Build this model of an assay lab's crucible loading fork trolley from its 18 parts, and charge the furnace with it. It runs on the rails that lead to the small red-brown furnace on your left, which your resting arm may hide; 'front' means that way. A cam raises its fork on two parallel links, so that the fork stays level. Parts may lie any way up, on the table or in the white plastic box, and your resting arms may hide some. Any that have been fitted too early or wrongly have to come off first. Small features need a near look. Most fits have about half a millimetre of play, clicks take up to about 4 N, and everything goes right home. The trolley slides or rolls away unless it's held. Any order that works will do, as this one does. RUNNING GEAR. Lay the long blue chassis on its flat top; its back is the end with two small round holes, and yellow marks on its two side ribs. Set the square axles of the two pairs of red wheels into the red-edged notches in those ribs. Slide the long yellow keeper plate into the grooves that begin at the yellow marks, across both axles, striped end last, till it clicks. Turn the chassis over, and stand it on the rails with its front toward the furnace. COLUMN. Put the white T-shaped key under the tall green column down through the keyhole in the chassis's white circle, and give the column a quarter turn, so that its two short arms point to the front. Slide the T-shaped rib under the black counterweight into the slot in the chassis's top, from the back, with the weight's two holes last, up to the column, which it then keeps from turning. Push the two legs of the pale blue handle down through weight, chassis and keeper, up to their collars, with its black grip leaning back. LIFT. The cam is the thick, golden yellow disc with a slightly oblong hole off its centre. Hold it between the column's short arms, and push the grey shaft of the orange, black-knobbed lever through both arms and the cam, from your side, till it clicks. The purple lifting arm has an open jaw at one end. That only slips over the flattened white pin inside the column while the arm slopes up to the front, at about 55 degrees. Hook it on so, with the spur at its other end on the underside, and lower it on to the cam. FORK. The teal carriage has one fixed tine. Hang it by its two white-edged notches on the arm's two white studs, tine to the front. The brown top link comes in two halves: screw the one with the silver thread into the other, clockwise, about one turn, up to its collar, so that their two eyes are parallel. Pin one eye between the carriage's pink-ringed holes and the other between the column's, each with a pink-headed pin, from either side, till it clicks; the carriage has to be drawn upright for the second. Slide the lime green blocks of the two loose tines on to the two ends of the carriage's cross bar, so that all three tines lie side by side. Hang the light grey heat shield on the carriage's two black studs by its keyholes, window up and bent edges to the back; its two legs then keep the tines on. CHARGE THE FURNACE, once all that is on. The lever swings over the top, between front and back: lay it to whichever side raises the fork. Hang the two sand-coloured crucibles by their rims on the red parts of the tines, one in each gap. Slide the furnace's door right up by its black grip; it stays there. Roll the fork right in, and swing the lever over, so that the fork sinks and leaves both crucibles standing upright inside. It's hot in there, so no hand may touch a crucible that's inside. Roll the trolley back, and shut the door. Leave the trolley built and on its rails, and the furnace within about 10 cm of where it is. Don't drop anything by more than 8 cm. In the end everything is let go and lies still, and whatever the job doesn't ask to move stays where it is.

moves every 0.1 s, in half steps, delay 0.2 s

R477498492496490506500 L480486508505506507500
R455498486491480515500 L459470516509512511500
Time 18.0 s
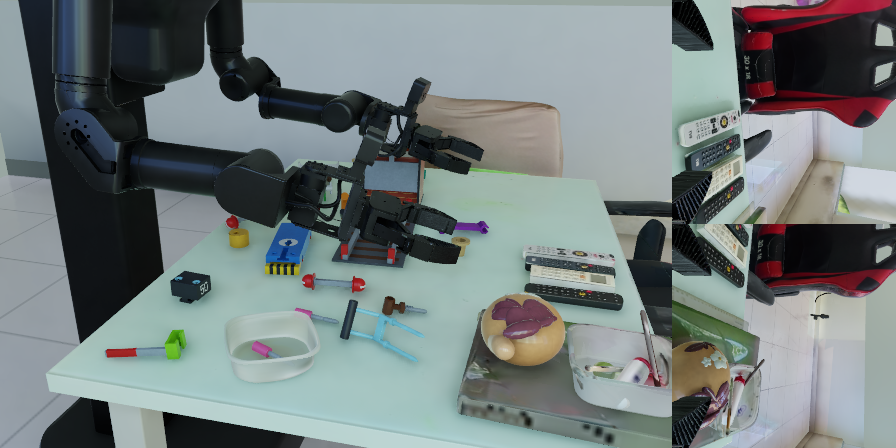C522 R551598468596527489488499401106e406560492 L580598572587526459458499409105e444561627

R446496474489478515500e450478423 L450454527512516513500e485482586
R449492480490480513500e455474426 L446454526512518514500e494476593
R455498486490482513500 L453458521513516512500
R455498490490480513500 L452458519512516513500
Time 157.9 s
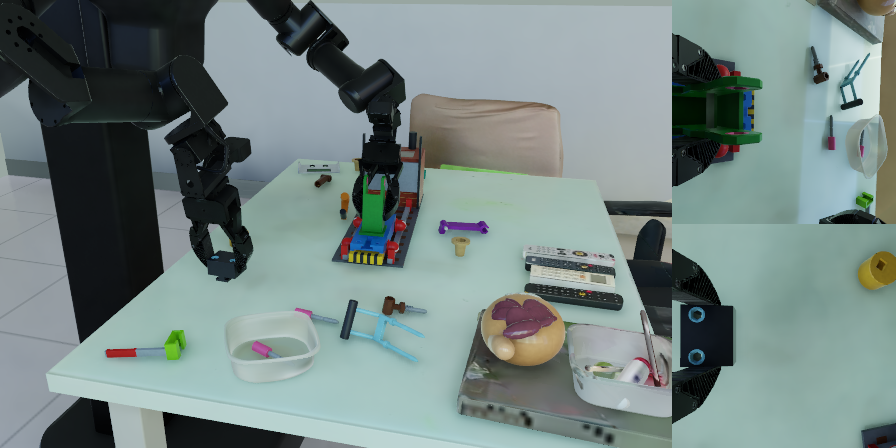C522 R451627510508597524594501466056e397527445 L518620554484570431402499521042e477537656

R574498518502496499490
R574498518
R576498517499496498490
R572498518
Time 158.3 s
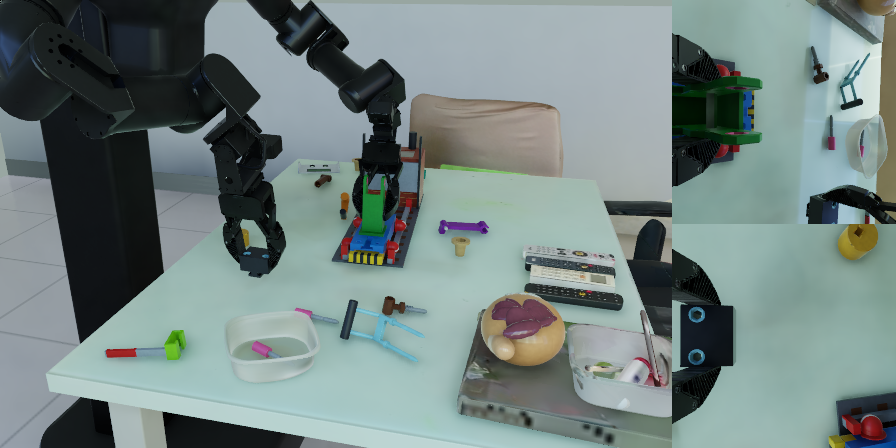C522 R468627514507597525595501469056e409534449 L518620554484570431402499521042e477537656

R573498516498496501490
R573498516
R576498517499496498490
R572498518499494498490
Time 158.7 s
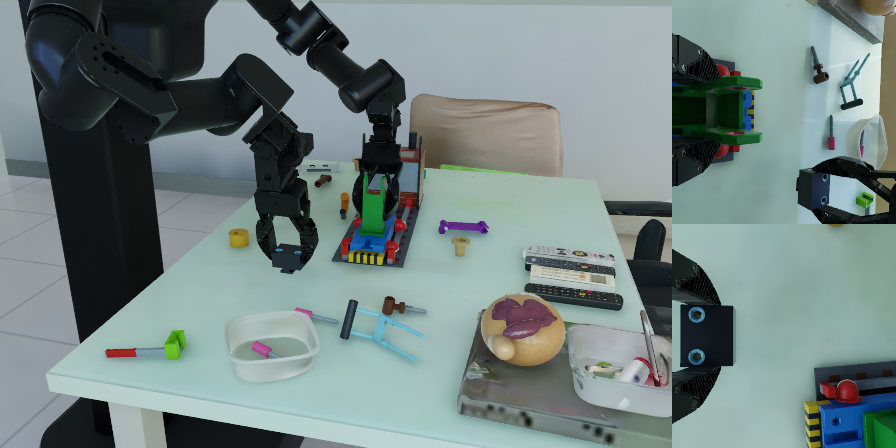C522 R480627517506597524596501472056e420537453 L518620554484570431402499521042e477537656

R572498518
R572498518500496500490
R572498518
R565498517500496500490
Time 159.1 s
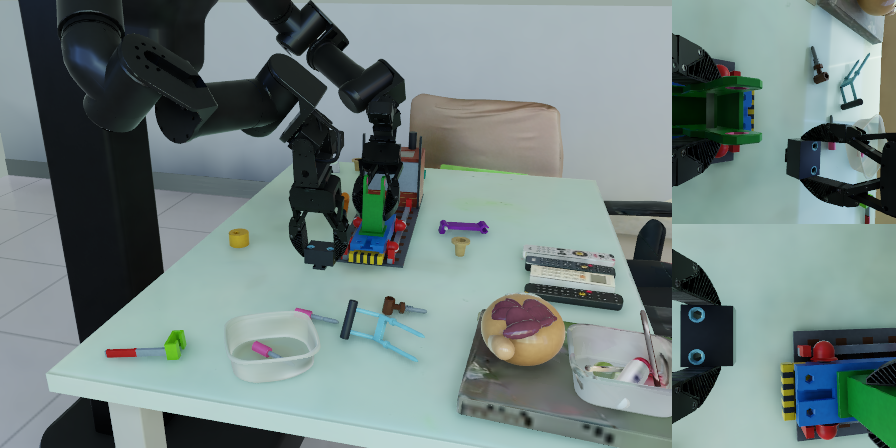C522 R496627521506597524597501475056e433539460 L518620554484570431402499521042e477537656

R554498517
R543498515
R532498515500498500490
R525498514
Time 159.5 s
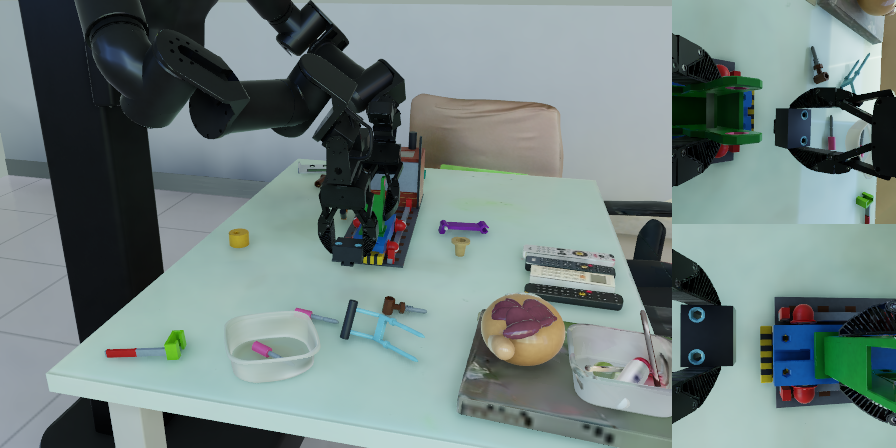C522 R507627524505597524597501476056e441538464 L518620554484570431402499521042e477537656

R520500511
R512500508
R504500511
R502500516
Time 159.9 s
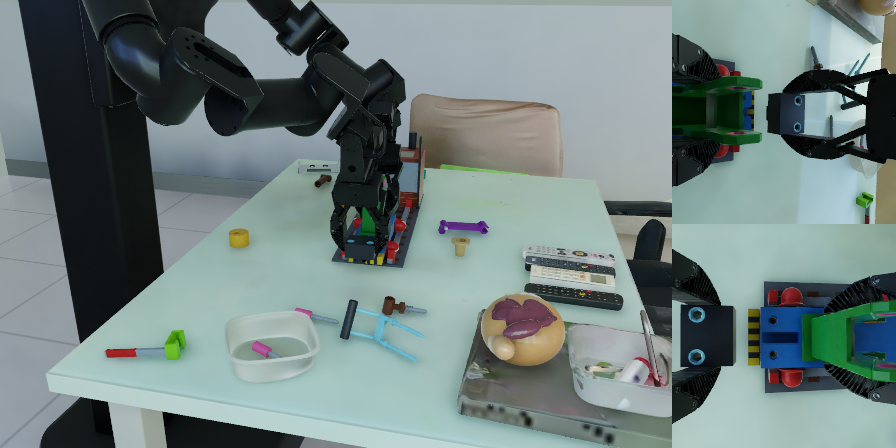C522 R512626526505597524597500477056e445538468 L518620554484570431402499521042e477537656

R503500518
R502500516
R503500514
R501500508
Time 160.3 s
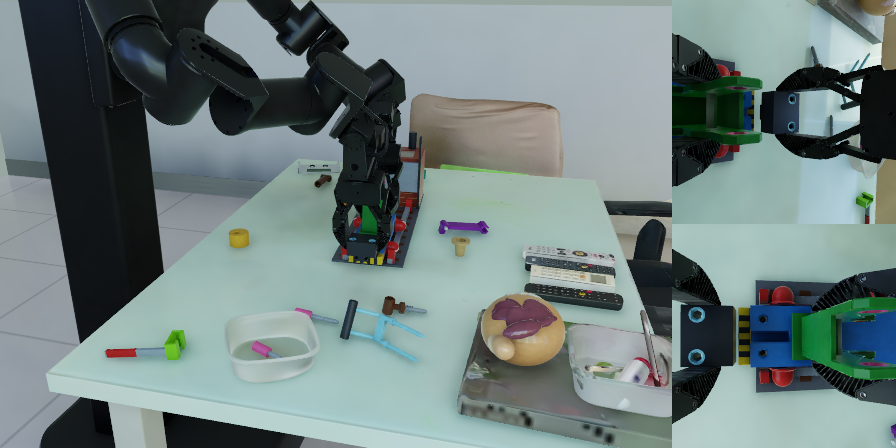C522 R513626529505597524597501477056e446538470 L518620554484570431402499521042e477537656

hold
hold
hold
R501498504
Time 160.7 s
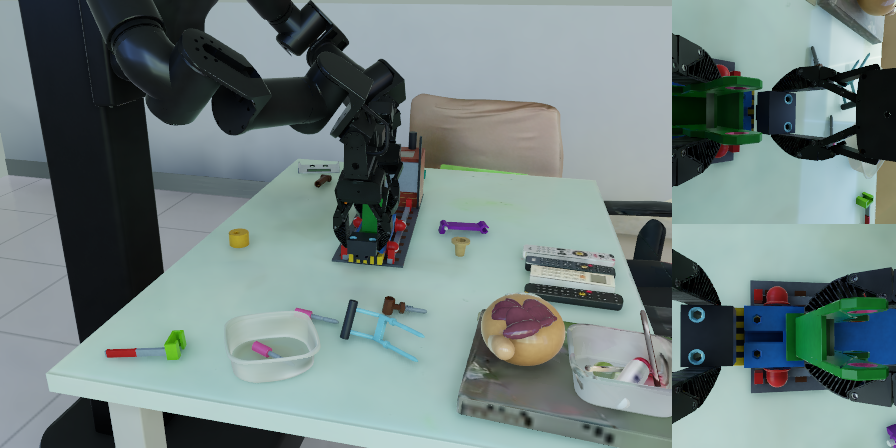C522 R513626530505597524597501477056e447539471 L518620554484570431402499521042e477537656

R505494507
R505494513
R504498516
R501500513
R500502504
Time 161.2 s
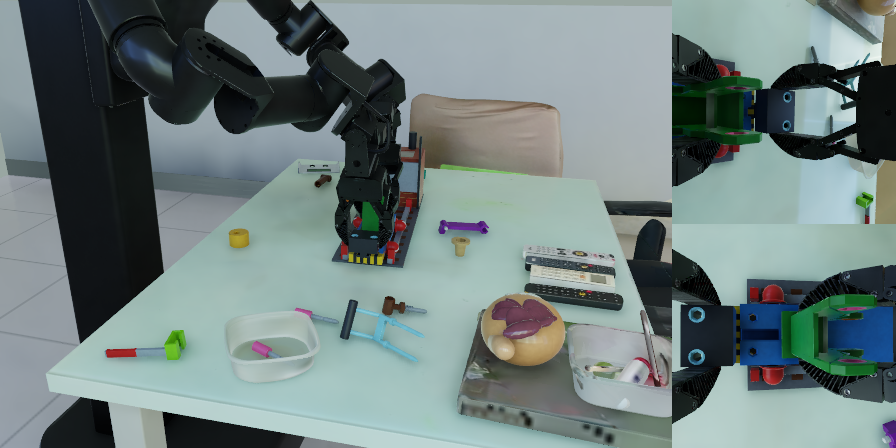C522 R514626532505597524597500477056e448539472 L518620554484570431402499521042e477537656

R500504500
R500506500
R499506503
R497506503
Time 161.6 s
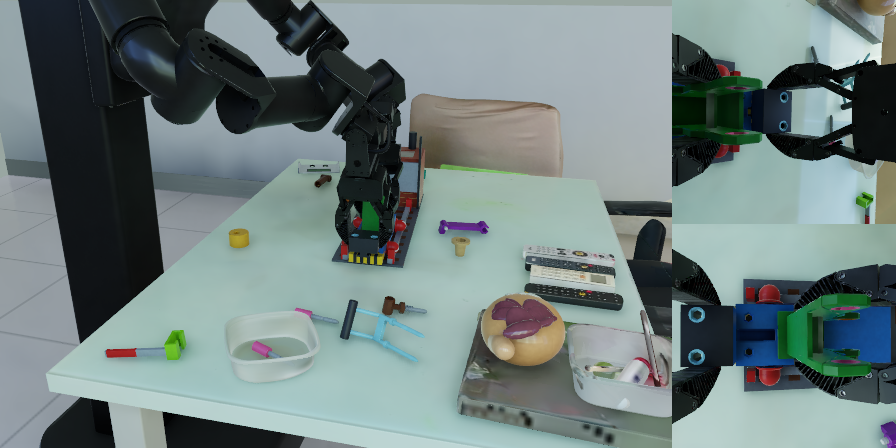C522 R514626532505597524597500477056e448539473 L518620554484570431402499521042e477537656

R497506503
R500500500
hold
hold
